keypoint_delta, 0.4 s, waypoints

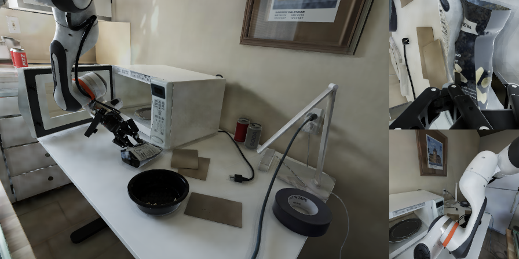R -196 408 784, 78 56 -27, -53 83 19, 45. Camera 454, 4 37 93, 100 -10 0

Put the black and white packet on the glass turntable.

R442429461492530568534464545
